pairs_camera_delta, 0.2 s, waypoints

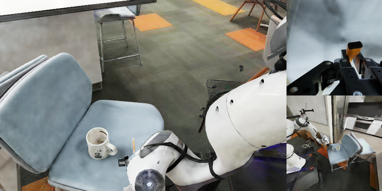R -36 247 789, -14 12 98, -99 7 -15, 16. Camera 749, 4 -74 -67

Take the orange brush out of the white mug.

position x=+5 y=+11 z=+8 rotation rx=+0.1 ry=+1.7 rz=+1.0 grip=-15
